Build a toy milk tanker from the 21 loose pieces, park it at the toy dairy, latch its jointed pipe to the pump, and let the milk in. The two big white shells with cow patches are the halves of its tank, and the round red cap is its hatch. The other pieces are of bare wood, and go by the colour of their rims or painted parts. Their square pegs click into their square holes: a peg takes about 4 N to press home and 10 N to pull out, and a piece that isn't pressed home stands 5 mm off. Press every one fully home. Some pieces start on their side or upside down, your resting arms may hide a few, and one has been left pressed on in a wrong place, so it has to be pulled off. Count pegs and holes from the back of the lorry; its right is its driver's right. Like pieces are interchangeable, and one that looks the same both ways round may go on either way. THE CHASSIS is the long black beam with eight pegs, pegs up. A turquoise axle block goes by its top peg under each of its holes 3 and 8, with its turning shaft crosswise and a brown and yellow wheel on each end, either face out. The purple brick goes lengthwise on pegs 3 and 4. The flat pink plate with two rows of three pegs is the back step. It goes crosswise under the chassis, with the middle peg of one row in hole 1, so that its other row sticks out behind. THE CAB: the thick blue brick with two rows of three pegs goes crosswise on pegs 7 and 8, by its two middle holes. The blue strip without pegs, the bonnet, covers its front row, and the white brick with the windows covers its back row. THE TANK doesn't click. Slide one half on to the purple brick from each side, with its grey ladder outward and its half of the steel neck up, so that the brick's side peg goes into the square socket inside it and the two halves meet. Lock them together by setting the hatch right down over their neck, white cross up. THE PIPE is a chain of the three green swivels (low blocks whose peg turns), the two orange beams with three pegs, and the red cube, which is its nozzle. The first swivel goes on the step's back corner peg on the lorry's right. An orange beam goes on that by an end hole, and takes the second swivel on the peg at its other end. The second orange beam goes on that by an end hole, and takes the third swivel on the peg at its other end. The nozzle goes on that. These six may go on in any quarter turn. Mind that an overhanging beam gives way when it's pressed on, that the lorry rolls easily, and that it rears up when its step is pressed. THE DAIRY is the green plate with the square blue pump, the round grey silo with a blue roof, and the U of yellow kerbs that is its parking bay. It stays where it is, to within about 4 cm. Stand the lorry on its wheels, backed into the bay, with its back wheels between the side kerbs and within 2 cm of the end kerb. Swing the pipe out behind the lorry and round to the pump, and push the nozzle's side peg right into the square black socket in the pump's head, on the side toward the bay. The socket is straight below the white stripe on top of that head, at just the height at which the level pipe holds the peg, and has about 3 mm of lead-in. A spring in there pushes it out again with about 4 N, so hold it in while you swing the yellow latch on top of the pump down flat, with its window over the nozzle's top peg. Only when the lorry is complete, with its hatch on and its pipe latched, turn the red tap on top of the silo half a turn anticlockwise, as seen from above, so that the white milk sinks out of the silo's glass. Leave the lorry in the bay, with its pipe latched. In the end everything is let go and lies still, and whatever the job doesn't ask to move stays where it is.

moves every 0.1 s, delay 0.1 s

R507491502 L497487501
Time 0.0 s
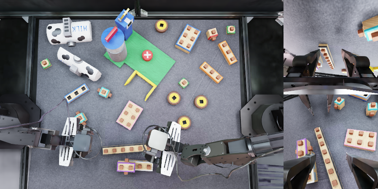C583 R503680230430571505474482405054 L457700228551584484508514599054

R514481503500500499500 L495474501
R526473516503502496500 L494456502
R536470526506504493500 L495445501
R547477537508505487500 L488442508502500503500
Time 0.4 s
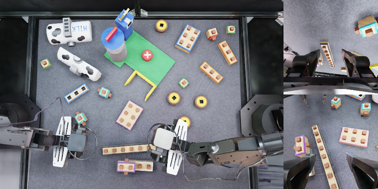C583 R511674234434575510472488405054 L453690229550585484507515599054

R553484542509505483500 L480444514504500508500
R561490538507503479500 L462458526508498520500
R565491530505501478500 L448471536511497530500
R570492518501497477500 L444475535510498532500
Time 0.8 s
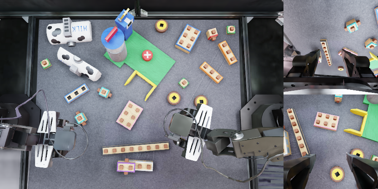C583 R531670248454587520470506405054 L440677237528596491502508600054

R572493511499494476500 L446472531508497529500
R573492502495491476500 L460473521505498520500
R572491495492488476500 L471478514504499514500
R565492490490488479500 L487485507502500506500
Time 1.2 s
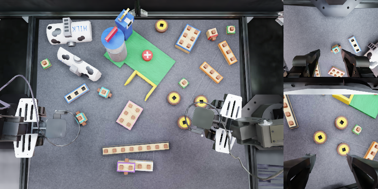C583 R557667251480597514484511402054 L423670245498600498497502600054

R558491487490487482500 L496491503
R543493489492491487500 L502494501
R531495491493493490500 L504494501
R516498494496496494500 L504494501
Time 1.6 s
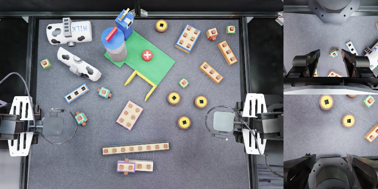C583 R573665247496600503499503400054 L422669245495600498498501600054

R506500497498499497500 L504494501
R501501498 L505494500
L504495500
L504495501
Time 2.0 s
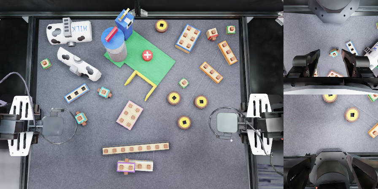C583 R575664247498600501500501400054 L422669246495600498498501600054

R500501498 L504495500
L503495500
L504495500
L503495500
L503495500
L503495500
L503495500
L504495500
L504495501
L504495500
L503495500
L515495495
L527496490
L546498480
L559497472500503498500
L568499466500504498500
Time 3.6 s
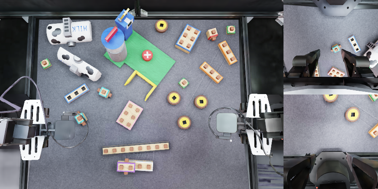C583 R575665247499600501500501400054 L434669241495600499497501600054

L571501465500503498500
L572504462500503498500
L571505461500503497500
L570507460500503497500
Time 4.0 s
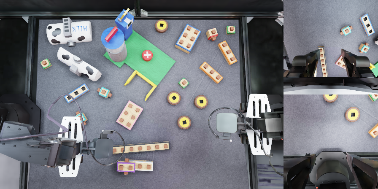C583 R575665247499600501500501400054 L458673230494600499500501600054

L569508459500503497500
L568510457500503497500
L566511456500502497500
L554517462499502497500
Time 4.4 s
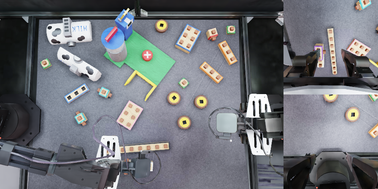C583 R575665247499600501500501400054 L482680217494600500502500600054

L543522468499502497500
L528520480499501497500
L515517487499501497500
L508503491499501496500
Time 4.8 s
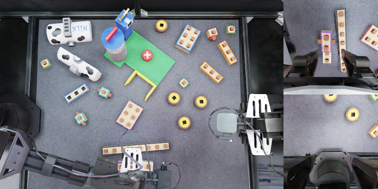C583 R575665247499600501500501400054 L492692210493600500502500600054

L505494492499501496500
L502491495500501497500
L500490494
L501490495
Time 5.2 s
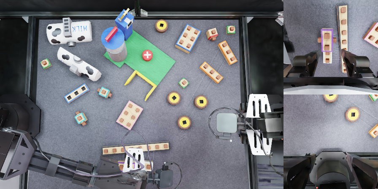C583 R575665247499600501500501400054 L493693210494600500502500600054

L501490495
L501490495
L501490496
L501489495
L501489495
L501489495
L502489495500501497500
L501489495
L500495494
L499500492
L498499491
L498500493
L499501494
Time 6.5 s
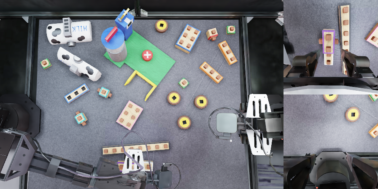C583 R575665247499600501500501400054 L493696209495600500502500600054

L500500495
L500498496
L499498494
L501498496
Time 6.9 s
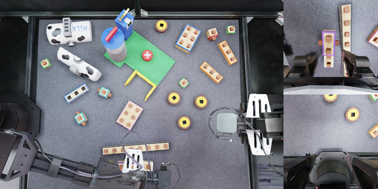C583 R575665247499600501500501400054 L493698209495600500502500600054

L500499495
L501497495
L500495496
L501493496
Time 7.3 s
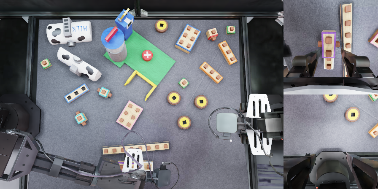C583 R575665247499600501500501400054 L493701209495600500502500600054

L501492496
L500492495
L500491495
L501491495
L500491495
L501490495
L501489495
L500490495
L500491496
L501492498
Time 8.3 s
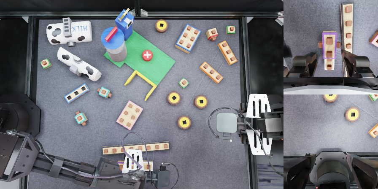C583 R575665247499600501500501400054 L492701208495600500503500600054

L502491498
L502491498
L502491498499501498460
L503490499499500498460
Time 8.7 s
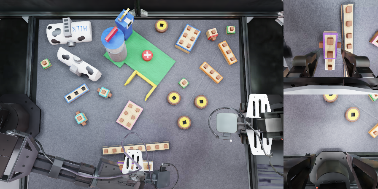C583 R575665247499600501500501400054 L492701208495600500503500600041

L502491498499500498460
L502491499499500498469
L503491499499500498469
L502491499499500498469
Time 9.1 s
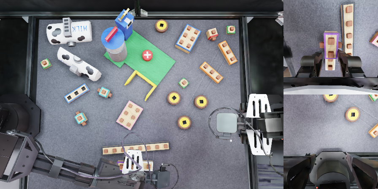C583 R575665247499600501500501400054 L492701208495600500503500600031

L502491499
L502491499
L502491498
L502491499
L502491499
L502492498
L502491498
L502491499
L502491499
L502491499
L502491498
L502492499
L502491499
L502491499
L503490498
L503491499
L502491499
L502491499
L502491499
L502491499
L502491498
L502490498
L502491498
L503491499
L502491499
L503491500
L502491499
L502491499
L502491498
L502491499
L501492499
L502491499
L502491499
L502491498
L502480498
L501469498
L504451499
L506438497498501496490
L513435488492494488490
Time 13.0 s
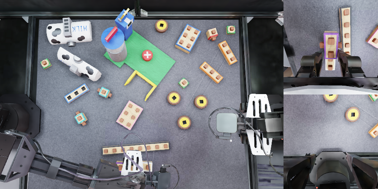C583 R575665247499600501500501400054 L492692208493600501503499600031

L519438481486487481490
R497490498499501502500 L526450472478478473490
R493480496499501503500 L528463469472472468490
R470483486495506510500 L524473475469468467490
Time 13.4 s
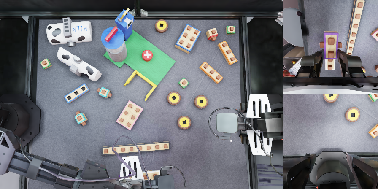C583 R574662246497600500499500400054 L500679200521596482480522595031

R450491476491511517500 L519473482468467467490
R435499468487515522500 L510474497466468468490
R429500464485516524500 L504474507464470468490
R427499462482519526500 L495474524466469467490
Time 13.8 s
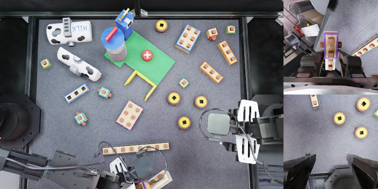C583 R555661237475596490483485403054 L505673198564569468460566564031

R427498461479521527500 L490475528471473472490
R455500474485514517500 L490480530482477478490
R455501476480518521500 L481482541481476478490
R447501473472524527500 L470483550477475474490
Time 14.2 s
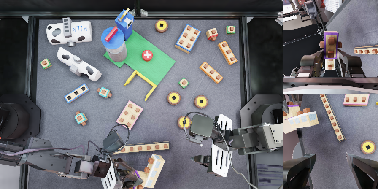C583 R535661227447582478468457415054 L500668209590538478468591528031

R458500479478518523500 L477485536485484480490
R463500486476520522500 L478485530490489482490
R459501490470526525500 L474488530490489482490
R464501501467531530500 L476490527491490484490
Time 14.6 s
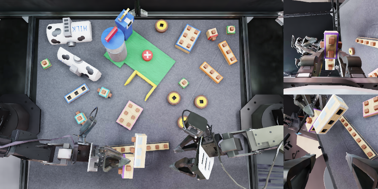C583 R518661221419553475465423447054 L490664223599513493487599505031

R475501508469530530500 L481493521494493488490
R488499510480521522500 L489495510497496493490
R494499515482518524500 L495497504500499496490
R495499523478520529500 L498499500
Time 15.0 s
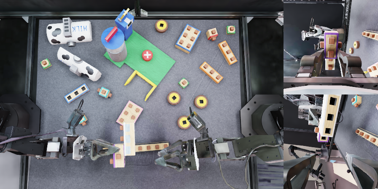C583 R511662224403521491480403486054 L486662229600502499498600498031

R489498516485513523500
R484496507494506513500
R488496502499501505500
R493492501500500504500
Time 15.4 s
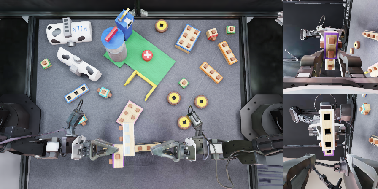C583 R507664228400503501497400501054 L485662229600501499499600499031

R497493501
R499493500
R499493500
R500493501
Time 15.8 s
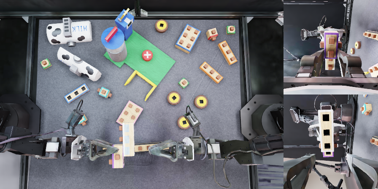C583 R507664228400502501498400501054 L485662228600501498499600499031

R499493500
R499494500
R500493501
R499492501
R499494500
R500494500
R499493501
R492490503501499502500
R485487505502498502500
R480487506503498502500
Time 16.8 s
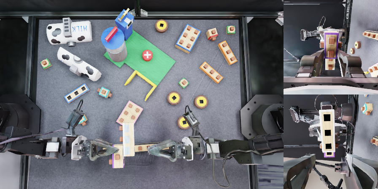C583 R504663228400502500498400500054 L485662228600501498499600500031

R479488505502498502500
R486490502
R487492500
R486492500
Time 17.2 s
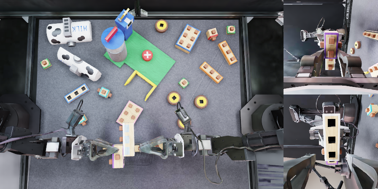C583 R499662230400502499498400499054 L485662228600501498499600500031

R487493500
R490493501
R492493499
R492493500
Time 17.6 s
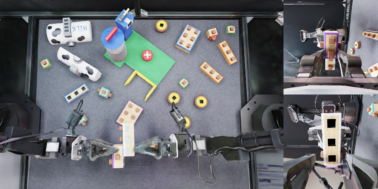C583 R495662230400502499498400498054 L485662228600501498499600500031

R491493500
R491493500
R492493501
R495493500
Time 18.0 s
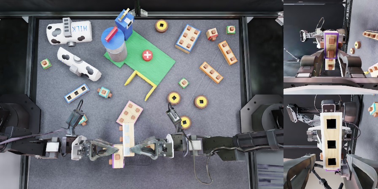C583 R492662230400502499498400498054 L485662228600501498499600500031

R497493501
R498491501
R499493501
R499492501
R499491500
R499492501
R499490501
R499491501
R500493501
R500491500
R500491500
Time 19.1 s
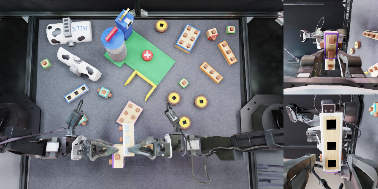C583 R492662230400502499498400498054 L485662228600501498499600500031

R500492500
R500491500
R500493501
R500493501
R500493500
R500493500
R500493500
R500493499
R500492500
R500493501
R500493500
R500493500
R500492500
R500493501
R500493499
R500493501
R500493499
R500492499
R500493501
R500493500501500502460
R500493501501501502460
R500494500501500501460
R500492500500500502469
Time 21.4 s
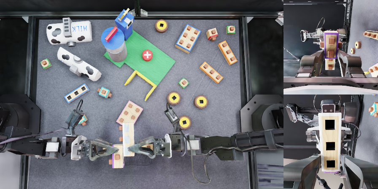C583 R492662230400502499498400498031 L485662229600501498499600500031

R501494500500500502469
R501493501500501502469
R500492500
R500493500
R500491499
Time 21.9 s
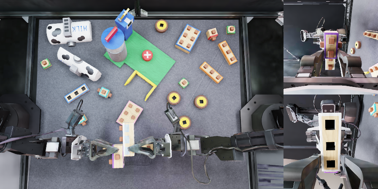C583 R492662230400502499498400498031 L485662229600501498499600500031

R500493500
R500493500
R500492500
R500493500
R500492499
R500493500
R500492499
R500492499
R500491500
R500492500
R500492499
R500490500
R500492499
R500493499
R500492499
R500492500
R500492500
R500492500
R500493500
R500492499
R500491499
R500492500
R500493500
R501492500
R500492499
R500492500
R501493499
R500492499
R500492499
R500492499
R500493500
R500492499
R500492500
R500493501
R500493500
R500490500
R500492499
R502493500 L499500500
R504493500 L497500500
R506493500 L494499499
R509492500 L491501499
R512492500 L488499498
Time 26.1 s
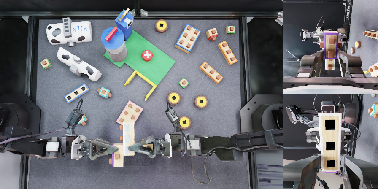C583 R492662230400502500498400499031 L485662229600501500499600499031

R515492498 L485501496
R514493496 L486502495
R511493496 L490496497
R511496497 L491493500
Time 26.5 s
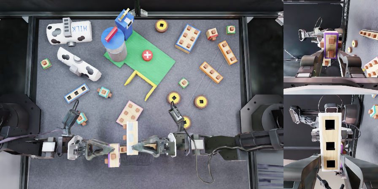C583 R495661231400501500499400499031 L482664229600503499497600499031

R511496496 L491492499
R511496496 L491492498
R512496498 L491492497
R510497496 L492493498
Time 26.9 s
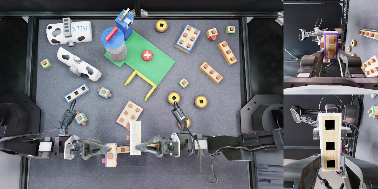C583 R497661231400501500499400499031 L479664229600504499496600499031

R506496497 L496492499
R504496498 L498492498
R505498497 L498492498
R504499497 L498492499
R504497498 L498493498
R504498496 L498494498
R503496498 L498494499
R504498497 L498494498
R504498497 L498493498
R504497496 L498494499
R504497496 L498493498
R504498497 L498494497
R504496498 L498493499
R504497498 L498494498
R503497497 L498494498
R503497497 L498493498
R504497497 L498494498
R504497496 L498494499
R514496498501498496490 L498493499
R524495500501499492490 L498494498
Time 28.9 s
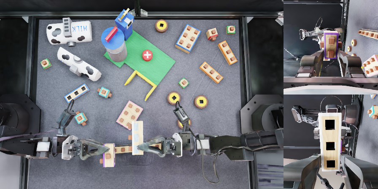C583 R499660231400502500498400499031 L478664229600503499497600499031

R540491502501499486490 L498493498
R551491503501499482490 L498493498
R555493504493492476490 L498493498
R542498501491491481490 L498494498
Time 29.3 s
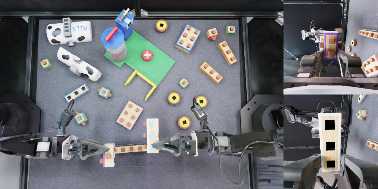C583 R514656232402522497478402500031 L478664229600503499497600499031

R542500505488491478490 L498493498
R532503506491492482490 L498493498
R533500505500494486490 L498493499
R524499503506496492490 L498494498
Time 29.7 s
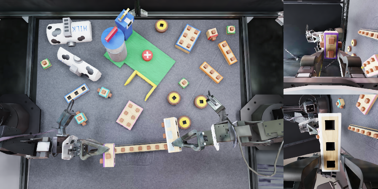C583 R526655234410541485457410507031 L478664229600503499497600499031

R516500502506499494490 L498493497
R509504501506502496490 L498494499
R504502502508504499490 L498493498
R500496501509504503490 L498493498
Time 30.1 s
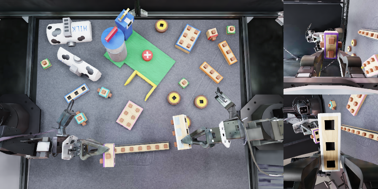C583 R531656236413547487452413508031 L478664229600503499497600499031

R516492504517507499490 L499493498
R519491504518506499490 L499492498
R531487507515504494490 L499493498
R539486508508501487490 L499493498
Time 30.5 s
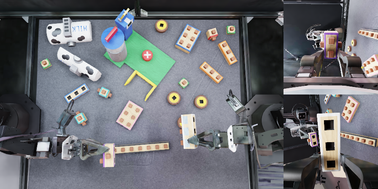C583 R538654236414551499449414499031 L478664229600503499497600499031

R536491507503501485490 L499493498
R529497503500501487490 L498494498
R515499500500500492490 L498494498
R506499498500499497490 L499493498
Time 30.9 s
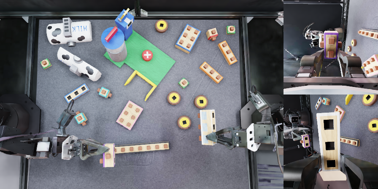C583 R549652239423563501437423499031 L478664229600503499497600499031

L506495490503503501490
R499500498 L514496483505505504490
R499502499 L529498470508509509490
R498501499 L538499462510513512490
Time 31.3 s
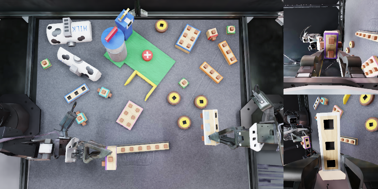C583 R549651239423563501437423499031 L482666223599512494489599505031

L547502455516519518490
L551504452521524522490
L551505454525527523490
R498501500 L550507457528529523490
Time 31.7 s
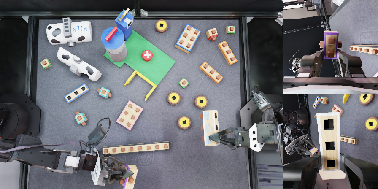C583 R549651239423563500437423499031 L499672207586544474466588534031

L544507472530529523490
L537507486532529523490
L527506509533529525490
L519505524533530526490
